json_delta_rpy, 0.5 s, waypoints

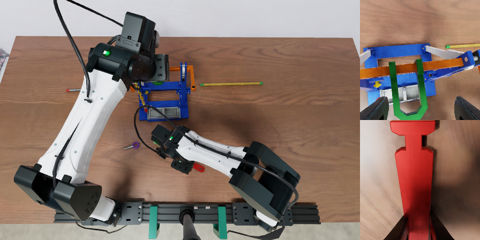R 175 -4 14, -7 -14 -99, 91 -42 -1, 19. L 407 96 264, 48 -24 -84, -7 -97 23, 60. Camera 60 34 796, 34 -1 -94, 0 -100 1

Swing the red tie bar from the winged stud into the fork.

{"right": {"position": {"x": -9.6, "y": -21.1, "z": 34.1}, "rotation": {"roll": 12.1, "pitch": -1.7, "yaw": -16.9}, "grip": 0.00}, "left": {"position": {"x": 0.0, "y": 0.0, "z": 0.1}, "rotation": {"roll": 0.0, "pitch": -0.1, "yaw": 0.0}}}
